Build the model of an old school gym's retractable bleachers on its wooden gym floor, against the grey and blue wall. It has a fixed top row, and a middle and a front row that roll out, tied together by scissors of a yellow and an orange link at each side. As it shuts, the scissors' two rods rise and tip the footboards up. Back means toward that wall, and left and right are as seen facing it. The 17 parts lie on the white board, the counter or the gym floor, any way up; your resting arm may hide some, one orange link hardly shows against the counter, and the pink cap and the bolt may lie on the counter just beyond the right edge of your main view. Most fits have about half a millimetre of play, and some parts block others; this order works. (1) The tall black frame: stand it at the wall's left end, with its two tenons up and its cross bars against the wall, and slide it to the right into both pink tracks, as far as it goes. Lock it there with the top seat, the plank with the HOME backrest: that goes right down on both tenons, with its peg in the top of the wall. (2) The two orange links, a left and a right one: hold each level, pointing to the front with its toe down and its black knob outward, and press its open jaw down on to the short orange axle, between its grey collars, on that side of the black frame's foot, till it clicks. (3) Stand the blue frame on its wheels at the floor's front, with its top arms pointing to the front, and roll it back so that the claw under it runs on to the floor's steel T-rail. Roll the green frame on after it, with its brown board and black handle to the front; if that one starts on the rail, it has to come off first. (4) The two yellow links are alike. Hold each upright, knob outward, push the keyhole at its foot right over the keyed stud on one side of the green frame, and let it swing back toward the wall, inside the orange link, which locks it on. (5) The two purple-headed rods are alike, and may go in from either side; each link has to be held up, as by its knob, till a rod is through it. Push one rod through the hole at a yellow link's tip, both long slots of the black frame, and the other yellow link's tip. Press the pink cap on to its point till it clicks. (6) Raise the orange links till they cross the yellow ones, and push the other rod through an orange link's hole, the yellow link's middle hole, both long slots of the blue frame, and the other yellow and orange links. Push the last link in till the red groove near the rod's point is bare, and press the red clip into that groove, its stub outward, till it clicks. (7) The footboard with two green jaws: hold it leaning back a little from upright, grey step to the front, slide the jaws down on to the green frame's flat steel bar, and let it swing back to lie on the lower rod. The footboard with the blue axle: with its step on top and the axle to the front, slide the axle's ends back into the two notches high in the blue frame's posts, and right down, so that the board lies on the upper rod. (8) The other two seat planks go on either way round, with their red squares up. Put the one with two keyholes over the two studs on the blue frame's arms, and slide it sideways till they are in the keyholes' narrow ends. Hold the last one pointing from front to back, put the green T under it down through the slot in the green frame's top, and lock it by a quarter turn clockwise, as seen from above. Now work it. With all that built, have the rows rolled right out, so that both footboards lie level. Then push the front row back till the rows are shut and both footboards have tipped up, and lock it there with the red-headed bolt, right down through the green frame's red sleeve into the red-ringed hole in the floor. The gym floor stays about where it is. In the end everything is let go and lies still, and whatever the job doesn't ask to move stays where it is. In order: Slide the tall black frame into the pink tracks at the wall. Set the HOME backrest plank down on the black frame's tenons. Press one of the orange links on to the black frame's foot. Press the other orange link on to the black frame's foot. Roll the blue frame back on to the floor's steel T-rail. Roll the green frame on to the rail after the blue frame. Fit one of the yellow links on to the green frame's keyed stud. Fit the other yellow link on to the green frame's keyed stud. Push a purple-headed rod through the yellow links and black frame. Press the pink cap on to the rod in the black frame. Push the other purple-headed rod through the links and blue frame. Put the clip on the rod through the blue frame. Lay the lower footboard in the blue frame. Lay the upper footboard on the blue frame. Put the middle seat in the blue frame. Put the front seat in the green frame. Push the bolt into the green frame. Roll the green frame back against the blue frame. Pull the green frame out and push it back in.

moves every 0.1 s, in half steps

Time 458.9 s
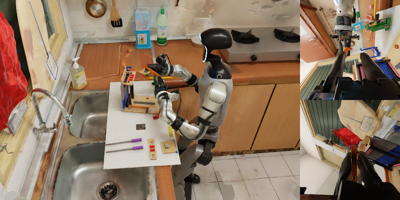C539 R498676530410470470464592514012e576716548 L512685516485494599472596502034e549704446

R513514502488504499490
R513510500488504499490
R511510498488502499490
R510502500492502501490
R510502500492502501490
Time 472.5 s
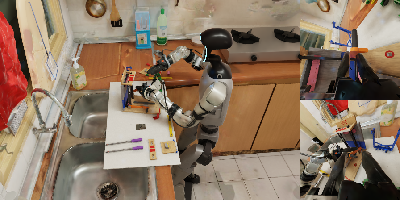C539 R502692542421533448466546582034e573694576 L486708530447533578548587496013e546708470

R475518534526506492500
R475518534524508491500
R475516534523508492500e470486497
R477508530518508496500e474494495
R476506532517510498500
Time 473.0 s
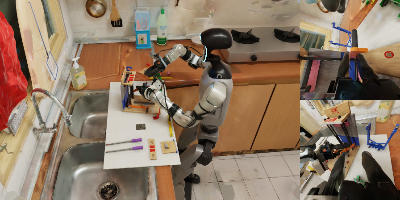C539 R498697545424547455469534589034e568691576 L486708530447533578548588496013e546708470

R475502534517510498500
R473502530516510499500
R476502529513510500500
R477500528513508500500
R478496526510508500500
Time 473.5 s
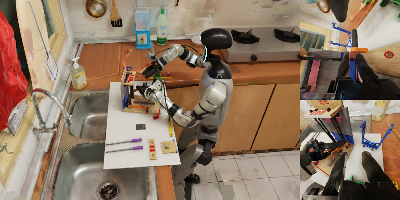C539 R495700548425554463472525593034e565689576 L486708530447533578548588496013e546708470

R478494523509508502500
R480492523508508503500
R479488522506508505500
R482488521506508505500
R482486521505508504500
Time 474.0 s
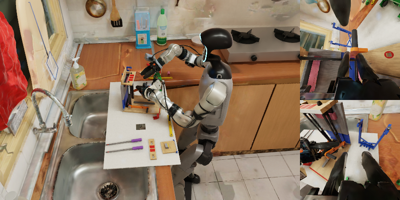C539 R493702550425558468474520595034e563688575 L486708530447533578548588496013e546708470

R481486518505508504500
R481486518504508505500
R483486520504508505500
R483484520504508505500
R484480518502506507500
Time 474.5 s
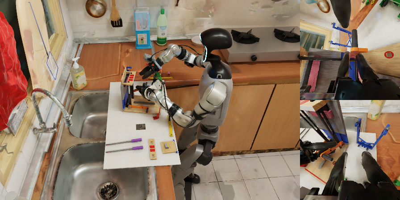C539 R491703551425559471476516596034e562688575 L486708530447533578548588496013e546708470

R485482516502506507500
R485482516502506507500
R484480518502508507500
R482480517501506506500
R482480517501506506500
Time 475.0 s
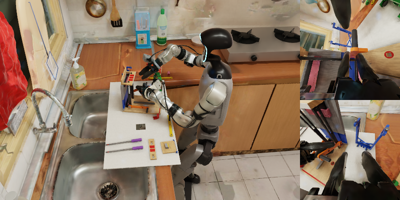C539 R490703552425560473476514596034e561687575 L486708530447533578548588496013e546708470

R484480518502506507500
R485480516502508507500
R485480516502508507500
R484480515502506507500
R484480518502506507500
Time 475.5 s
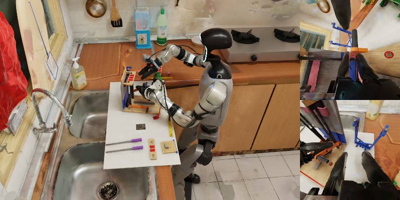C539 R490704553425561474477512597034e561687574 L486708530447533578548588496013e546708470

R485480516501506506500
R488478513500506507500
R488478513498506506500
R490478513498506506500
R490478513498506506500
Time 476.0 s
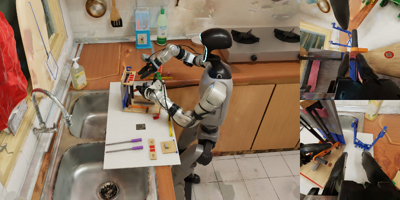C539 R489703553424561475478512597034e560687574 L486708530447533578548588496013e546708470

R492482511498504506500
R494488508
R496492505
R498494503
hold
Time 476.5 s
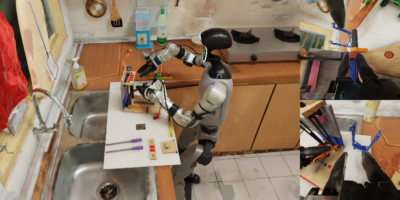C539 R488701555423559476479512597034e560686574 L486708530447533578548588496013e546708470

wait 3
L499502502
L499502502
L500506500
L502508501
L504510501
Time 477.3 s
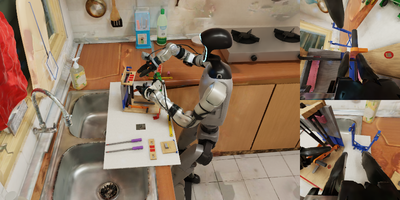C539 R488701555423559476479512597034e560686574 L486708530447532579548588496013e547708470

L503510500
L503506500
L502502501
L501502506
L501502508
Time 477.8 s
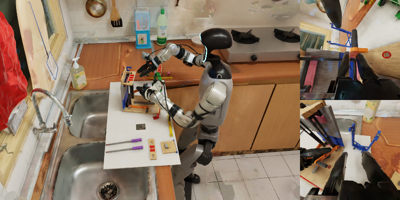C539 R488701555423559476479512597034e560686574 L487709530447533578548588496013e547709470

L501504506
L500504503
L502506501
L503510500
L506514499
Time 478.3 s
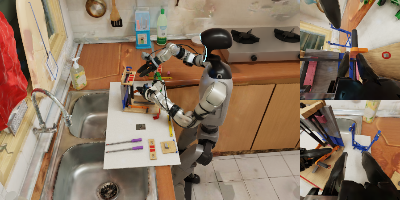C539 R488701555423559476479512597034e560686574 L487710530447532578547588496013e548709470

L507516498
L507514498
L507518498
L507518498
L507520498
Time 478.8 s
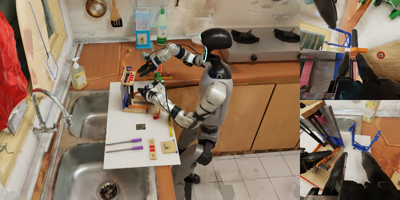C539 R488701555423559476479512597034e560686574 L488712530447532578547588496013e549710469

L504512498
L504510498
L501510498
L501510498
L501510498
L501510498
L501508498
L501508498
L501506498
L501506498
L501506498
L501506498
L501504498
L501504498
L501504498
L500502500500500500523
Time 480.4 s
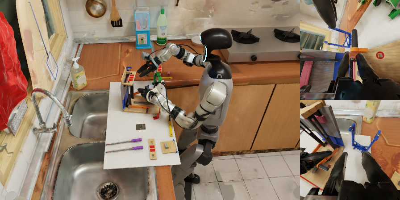C539 R488701555423559476479512597034e560686574 L489712530446531578546589497013e550710469

L499498502500500500523
L496490502503498502518
L496476505505500506500
L498476506505500506500
L497476508506502509500
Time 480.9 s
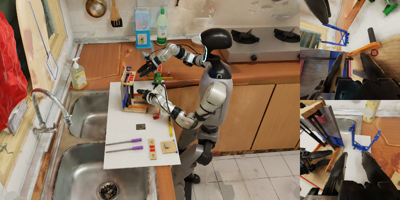C539 R488701555423559476479512597034e560686574 L489716529447536577551586494035e550710469

L497476508506502509500
L497476508506502509500
L498480506505500506500
L498482503504500505500
L498488503
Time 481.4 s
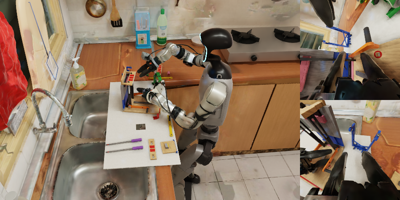C539 R488701555423559476479512597034e560686574 L489713530446533578547588496035e550710469

L499494502
hold
hold
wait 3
L509498484
L518494473
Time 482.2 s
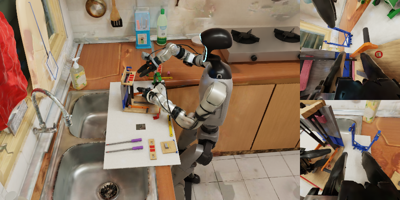C539 R488701555423559476479512597034e560686574 L489712529446532578547588497035e550710469

L520490470
L513490482
L512492484
L512496484
L512494484
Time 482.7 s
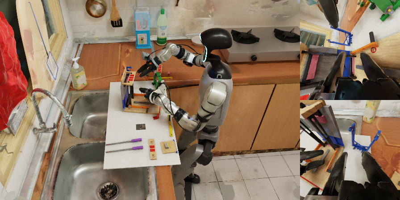C539 R488701555423559476479512597034e560686574 L492710525446531578547588497035e553712466

L511496486
L511496486
L511498486
L511498486
L507500490
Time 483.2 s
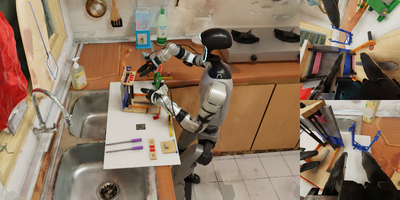C539 R488701555423559476479512597034e560686574 L494709523446531578547588497035e555712465

L504502495
L502504497
L502506497
L501506498
L501506498
L501506498
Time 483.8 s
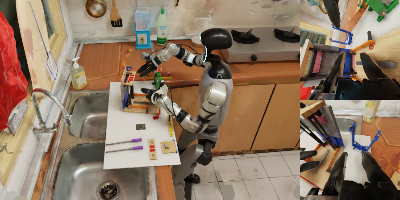C539 R488701555423559476479512597034e560686574 L494708522446531578547588497035e555712464

L501504498
hold
hold
hold
Le488492473
Le473482450
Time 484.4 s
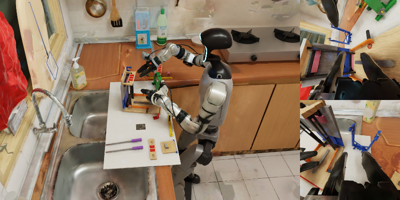C539 R488701555423559476479512597034e560686574 L495709521447532578547588496035e555712463

L502498504e462472437
L506496509e460464443
L504500505e456456442
L498506496e455448444
L498508493
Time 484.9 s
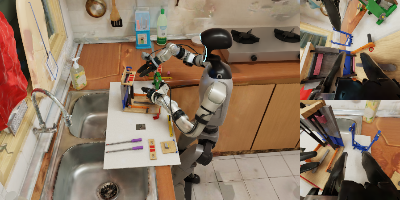C539 R488701555423559476479512597034e560686574 L495708523448530580547588497035e547705451

L494512488497496498500
L491506488496494499500
L491504488496496502500
L492502491
L496498495
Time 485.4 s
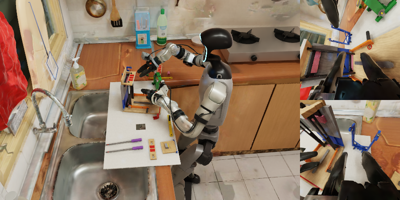C539 R488701555423559476479512597034e560686574 L495709522447532578548588497035e545703449

L497498498
hold
hold
hold
hold
R493500510504508505494
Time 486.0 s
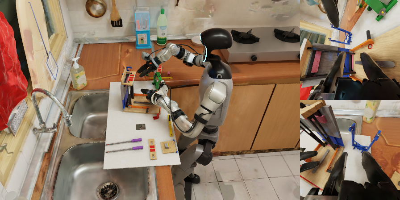C539 R488701555423559477480512597033e560686574 L495709522446532578547588497035e545702449

R486500519506514509494
R482500524506518512500
R486498519504514511500
R487496518503514512500
R488492516503514512500
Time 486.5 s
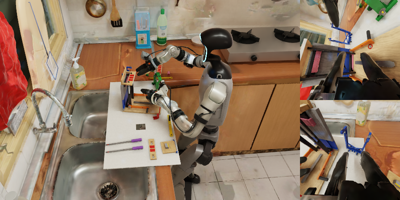C539 R485701559417554487490507599029e561689574 L494709522446532578547588497035e545702449

R488490516503514512500
R490490517503514512500
R492494514503512510500
R492494511503512510500
R490494510502512511500
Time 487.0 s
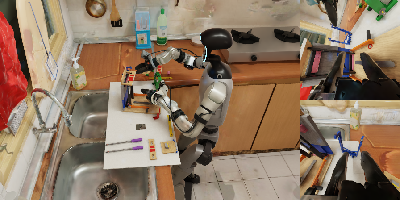C539 R483700562412548497499505600029e561691573 L494709522446532578547588497035e545702449

R492496511502512511500
R492496511502512511500
R493494510501512508500
R494496505502508507500
R496500502502508507500
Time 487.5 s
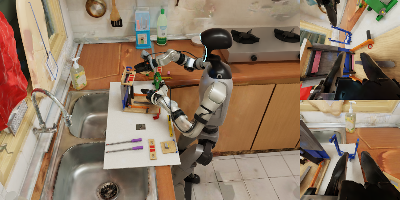C539 R481699564409542504507504600029e561693571 L494709522446532578547588497035e545702449

R494502501501510508500
R494504498500510507500
R496504499502508507500
R497504500502508507500
R497504498504508505500
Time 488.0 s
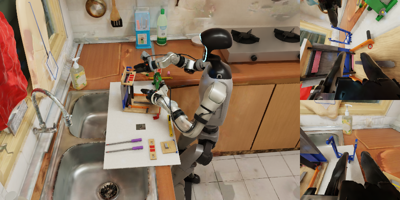C539 R480700565408538511513504599029e561696570 L494709522446532578547588497035e545702449

R497502498501508506500
R497504498502506504500
R498504499502508507500
R497504500504510508500
R497504500504510508500
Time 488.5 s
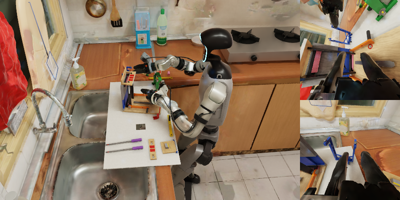C539 R479701565408534518520504598029e561698568 L494709522446532578547588497035e545702449

R496502499504510508500
R497504500505512506500
R498504499505510506500
R500504500505506504500
hold
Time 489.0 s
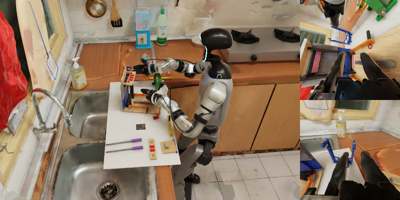C539 R479701566408529525526502596029e561700566 L494709522446532578547588497035e545702449

R501504496
R501504496
R501504496
hold
hold
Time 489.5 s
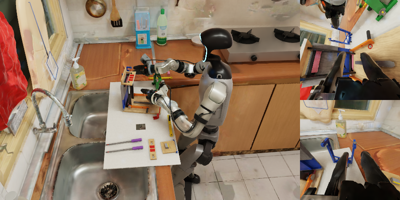C539 R479702565408529525527501596029e561700565 L494709522446532578547588497035e545702449

hold
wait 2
R493502502
R486502505
R482506507
R482504507
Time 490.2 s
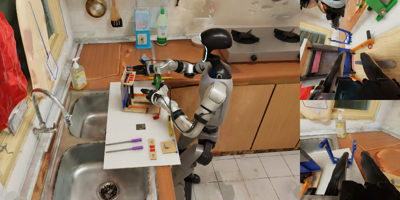C539 R477702566408529525527501596029e560700565 L494709522446532578547588497035e545702449

R484504505499500502500
R484502505
R486502505
R488500503
R489500502
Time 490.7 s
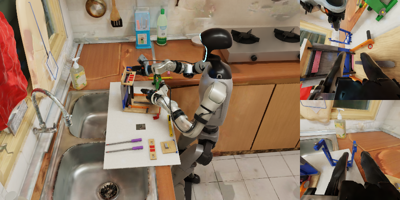C539 R474703567408529525527502596029e558700564 L494709522446532578547588497035e545702449

R489500502
R489500504
R490500503
R490500503
R492498501
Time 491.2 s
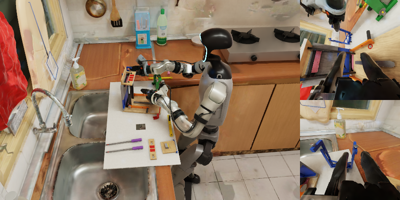C539 R473704568408529525527502596029e557699564 L494709522446532578547588497035e545702449

R492498501
R492498501
R492498501
R492498501
R492498501
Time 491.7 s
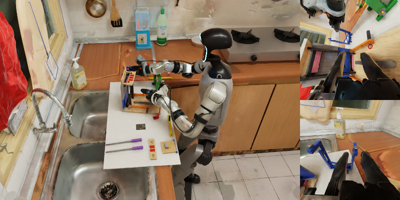C539 R472704568408529525527502596029e556699563 L494709522446532578547588497035e545702449

R492498501
R492498501
R493498500
R492498501
R493496500
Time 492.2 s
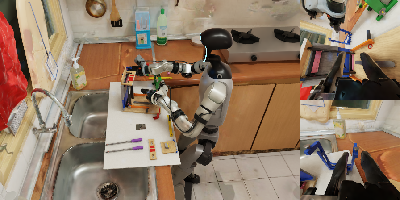C539 R470705568408529525527502596029e556698563 L494709522446532578547588497035e545702449

R494496501
R496496499
R497496498
R497494498
R498494499
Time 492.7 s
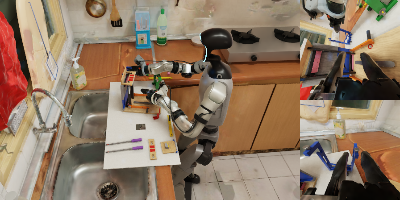C539 R470704568408529525527502596029e555698563 L494709522446532578547588497035e545702449

hold
hold
hold
R500500500498500499471
R500500500498500499471
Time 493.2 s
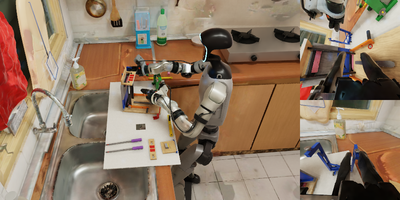C539 R470704568408529525527502596011e555698563 L494709522446532578547588497035e545702449

R499500502500500500485
R500500503500500500495
R500500503500500500495
R500500503500500500495
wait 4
R500488500 L500496500504500495500
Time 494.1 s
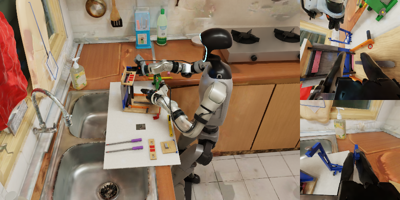C539 R470704568407529525526502596006e555698563 L494709522446532578547588497035e545702449

R500476500 L500492500508498493500
R500466497 L502490501512498491500
R499458494 L502488501513498490500
R499458494 L503490500513498490500
R501472496 L503492500509498492500
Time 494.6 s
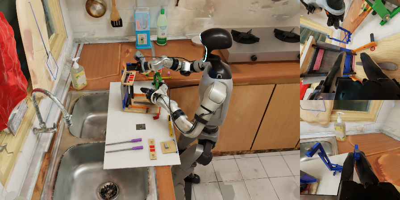C539 R470699568408529525527501596006e554695564 L494707522447529580551586503035e545703449

R509476494498492509495 L506494502512498487500
R519478492500484517495 L508490503519500482500
R521474488500482520495 L509490502520500480500
R522468481502480521495 L510488503519500482500
R521466478503480520495 L512488504517500480500
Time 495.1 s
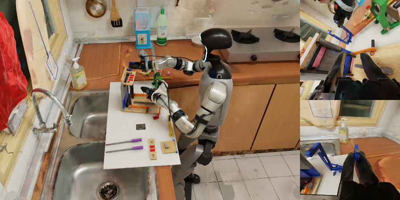C539 R474696568404521516517503599006e560697568 L495704522449524582561578515035e547704450

R524470481503480520495 L510490503517500480500
R519472482502484517495 L509494502515500484500
R519474482504486515495 L509494502514500485500
R522472481504486515495 L509492502514502485500
R526474482505484514495 L512492501515502484500
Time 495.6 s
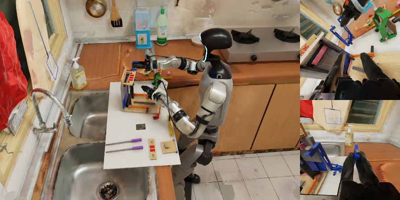C539 R478692564401512505505501600006e566698571 L497701522451521585569569523035e548706451

R526472479506484515495 L512492501516502482500
R524474478506484515495 L512492501516502482500
R525476476505484514495 L510490503515502484500
R526476479506484512495 L510492503514502485500
R527476478506484512495 L512492504514502485500
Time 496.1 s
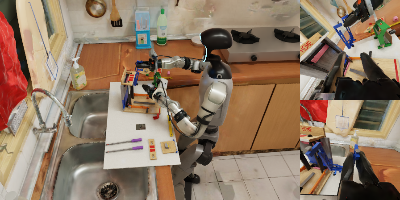C539 R484689560400506493493497600006e572698573 L498699522453516587576558530035e550707452

R520480483504488511495 L512494501511504486500
R522480481504488511495 L512494501511504486500
R522482481506488509495 L512494501511504488500
R523484480506488509495 L512494504512502487500
R520484483506490509495 L512494504511504488500
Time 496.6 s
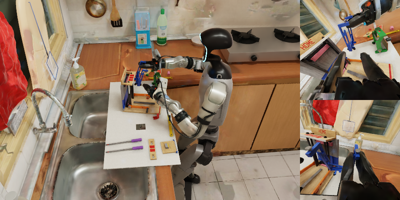C539 R488687556401501484484493598006e575698574 L499696522455512588580549534035e551708453

R519486484505490506495 L510496503508504489500
R518486486505492506495 L510498503508504489500
R513488490504494505495 L510500503506502492500
R513490490502494507495 L510500503506502492500
R512492491504494505495 L510498503506504492500
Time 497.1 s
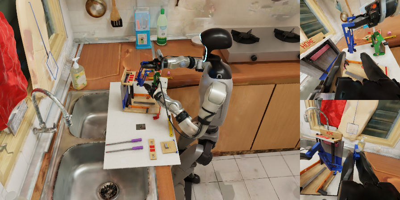C539 R491685553403499478478489597006e578697575 L500695522456510589583543536035e551709453

R512492491504494505495 L509498504506504492500
R512492491502496504495 L509500504506504492500
R510494493502496504495 L509500504505504494500
R510494493 L510500503505504494500
R509494494502496504495 L510500503505502494500
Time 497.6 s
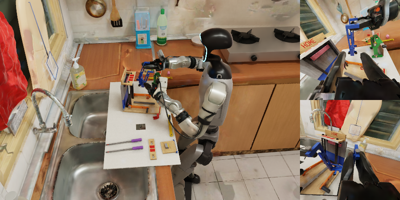C539 R492685551403498474474488596006e579697575 L500694522457508590584540536035e552709454

R509494494 L509502504505502494500
R508494496503496502495 L508502503504502495500
R508494496 L508502503504502495500
R507496498 L508502503504504495500
R507496498500498503495 L508502503504504495500
